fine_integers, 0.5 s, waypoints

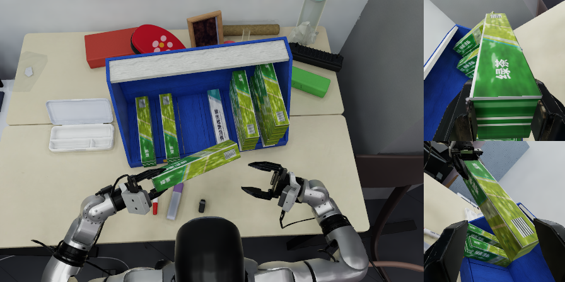R 240 -103 243, 18 97 16, 67 -24 70, 60. L 243 100 244, 47 -87 -16, -71 -26 -65, 34. Camera -12 6 1035, 40 -3 -91, -3 -100 1
24010,-10325,24296,-8334,-15854,-20043,5970,24281,9972,24378,13931,-17514,18719,3377

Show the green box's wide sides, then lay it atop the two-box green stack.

23470,-9527,24383,-6699,-16954,-18947,5966,21286,11672,26310,11256,-19275,18810,2358
